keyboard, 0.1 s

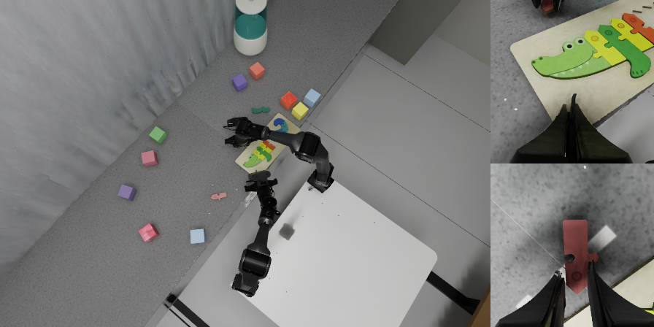R -26 1340 478, -10 99 13, 99 8 14, 20. L 52 1348 327, -23 63 74, 97 5 25, 0. Camera 1365, 0 96 27, 100 0 0

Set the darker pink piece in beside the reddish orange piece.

R> a1 e4 j1 x6
